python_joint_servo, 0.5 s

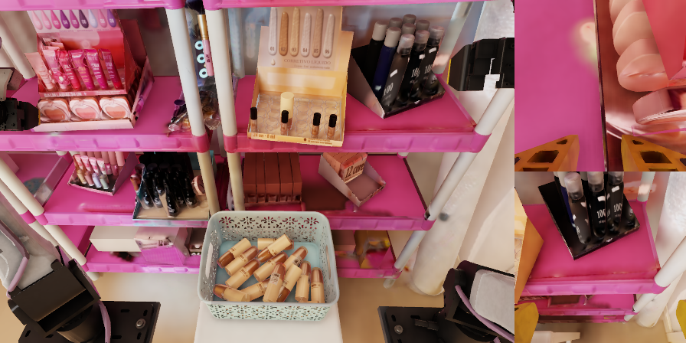R joints -19 52 63 -47 -16 -11, 276 -339 501, 83 0 -56, 0 -100 -1, 94. L joints 44 109 79 -22 32 34, 408 557 327, 74 -3 -67, -4 -100 1, 28. Camera -168 -4 740, 70 4 -71, 3 -100 -3
right.servo_j([-0.333, 0.906, 1.107, -0.815, -0.280, -0.187])
right.gripper.move(0.094)
left.servo_j([0.760, 1.907, 1.379, -0.385, 0.564, 0.602])
left.gripper.move(0.028)

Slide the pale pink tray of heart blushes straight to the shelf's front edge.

left.servo_j([0.843, 1.769, 1.364, -0.497, 0.633, 0.680])
